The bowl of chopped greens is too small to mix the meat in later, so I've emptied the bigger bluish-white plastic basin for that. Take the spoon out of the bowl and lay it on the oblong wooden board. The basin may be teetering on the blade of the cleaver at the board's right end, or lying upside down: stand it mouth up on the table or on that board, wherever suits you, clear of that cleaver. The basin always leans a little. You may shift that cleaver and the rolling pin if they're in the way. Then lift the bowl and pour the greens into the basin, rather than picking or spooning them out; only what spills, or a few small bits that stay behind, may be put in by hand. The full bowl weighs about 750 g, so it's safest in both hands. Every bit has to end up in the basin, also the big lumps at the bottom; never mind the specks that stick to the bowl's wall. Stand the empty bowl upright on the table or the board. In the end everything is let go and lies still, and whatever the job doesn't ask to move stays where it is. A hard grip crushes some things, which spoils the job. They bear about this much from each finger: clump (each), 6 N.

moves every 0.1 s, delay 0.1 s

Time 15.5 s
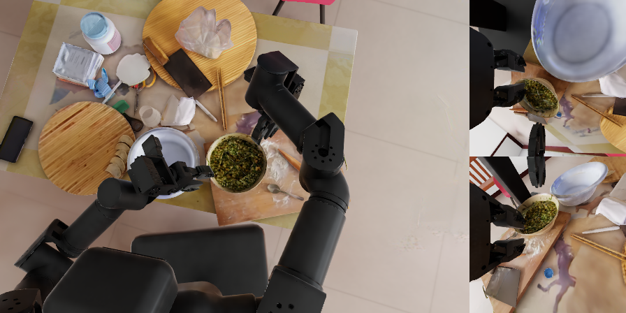C580 R522755304481587455574543552027e543665268 L476754271549587504573456552031e382712212

hold
R501499502
hold
hold
hold
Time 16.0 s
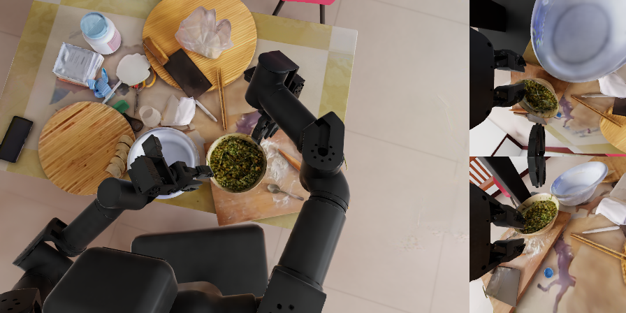C580 R521755303480587455574544552027e543665268 L477754271549587504573456552031e381711212

hold
hold
hold
R500509496 L507509501
R499519491 L514518501
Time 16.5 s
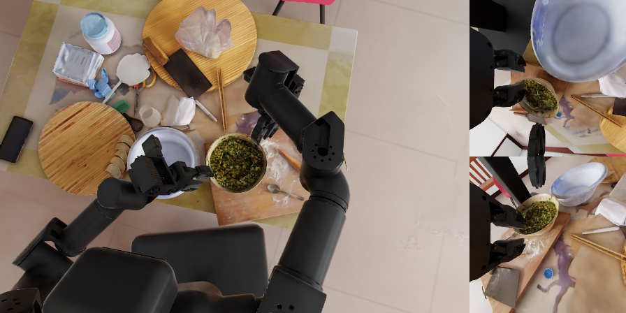C580 R521756304481587455574543552027e543666267 L477755272549587504573456552031e382711213

R498524486 L517524500500500501493
R498522486 L517522500500500500493e508500508
R498513491 L511513499499500500494e502497509
R498505496499500501473 L503505500500501501473
R500501499499500500473 L500502501500500500475
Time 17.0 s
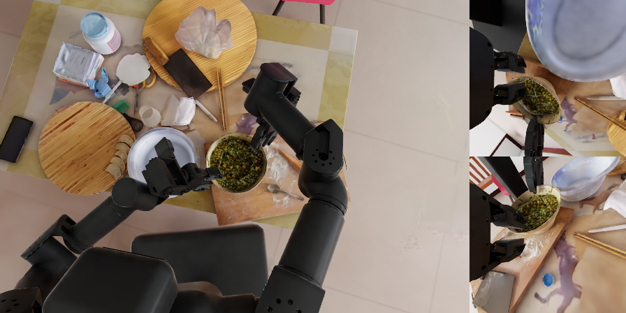C580 R521764299480587455573544552020e544670266 L484763272549587504573456552017e385712215

R500500499499501500481 L499502500500500500483
L499501500500500500495
L499501500500500500495
L499501500500500500495
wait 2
R501490500 L499490500
R501480500 L499480500
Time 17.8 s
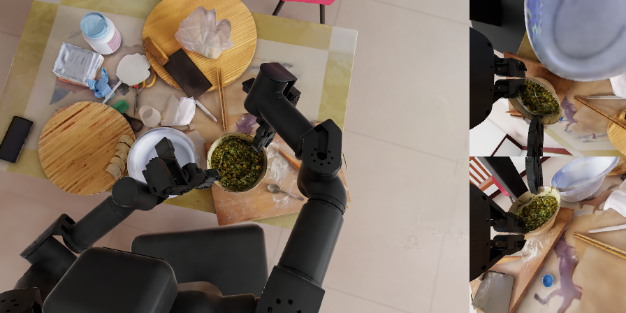C580 R520764298480587454574544551005e544670266 L484763271549587503573456552005e385711216

R501474502 L500474502
R500474503 L500474503
R501484503 L500484503e495495510
R501494502e502491502 L500494502e495495508
L499498501
